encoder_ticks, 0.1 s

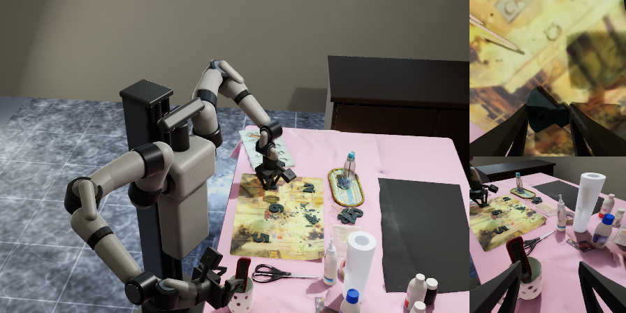R joints -70 92 -75 -96 77 -23 -80, 421 -270 234, 18 95 -27, 98 -19 1, 57. L joints -94 115 -113 -131 74 61 3, 147 352 20, 0 2 -100, -16 -99 -2, 40. Torso joints 440. Base. Camera 1006 -1073 1285, -48 67 -56, 81 58 0
1255,3095,1189,952,2923,1791,1143,57,973,3355,760,556,2886,2741,2084,40,440,0,0,2048

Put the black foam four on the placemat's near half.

1255,3095,1189,952,2923,1791,1143,58,977,3348,760,564,2893,2741,2084,55,440,0,0,2048
